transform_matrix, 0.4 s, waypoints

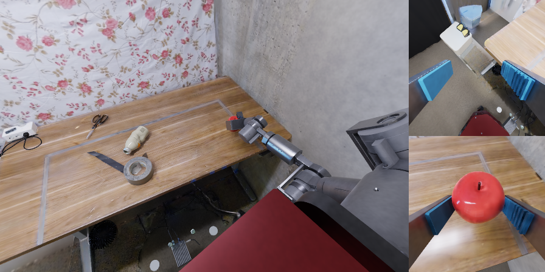R 514 -615 129, 64 -31 -71, -43 -90 0, 69. L 477 456 158, 49 39 -78, 62 -79 0, 73. Base. Head -38 48. Camera 44 -49 827, 53 -41 -74, -61 -79 0
right matrix: 0.638 -0.433 0.636 0.514 -0.305 -0.902 -0.307 -0.615 0.707 0.002 -0.707 0.129; gripper: 0.069
left matrix: 0.615 0.618 0.490 0.477 0.480 -0.786 0.389 0.456 0.626 -0.004 -0.780 0.158; gripper: 0.073
base: 0.000 0.000 0.000
head: -0.663 0.837

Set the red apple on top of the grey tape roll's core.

right matrix: 0.611 -0.236 0.755 0.589 -0.175 -0.971 -0.161 -0.494 0.772 -0.034 -0.635 0.174; gripper: 0.052
left matrix: 0.614 0.619 0.490 0.477 0.481 -0.786 0.389 0.456 0.626 -0.003 -0.780 0.158; gripper: 0.074
